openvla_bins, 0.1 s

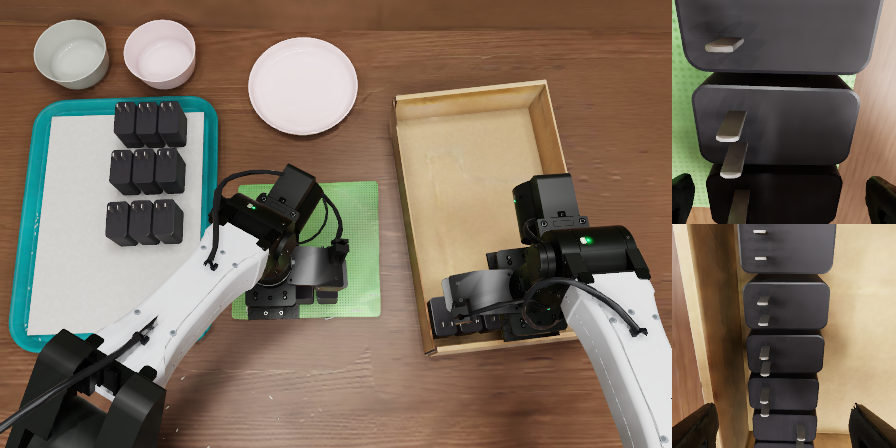R 229 102 749, 0 29 96, -12 -95 29, 63. L -85 83 825, -2 30 95, 3 95 -30, 82. Camera 877, 1 -28 -96

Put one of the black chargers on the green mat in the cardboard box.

128 128 128 128 128 128 173 123 122 112 128 127 127 227
